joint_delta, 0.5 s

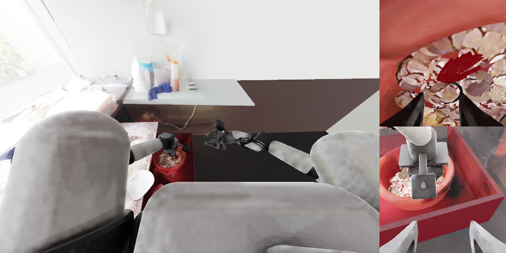R joints -2 61 -28 -127 26 11 -38, 435 -39 36, 22 87 -44, 97 -25 -1, 45. L joints -22 43 -55 -104 -45 36 -69, 448 169 -126, 2 6 -100, -98 18 -1, 31. Torso joints 694. Base. Camera 64 58 513, 70 0 -71, 0 -100 0

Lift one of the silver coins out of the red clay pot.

R500500500500500500500501 L503496502508498495504499 B500500500
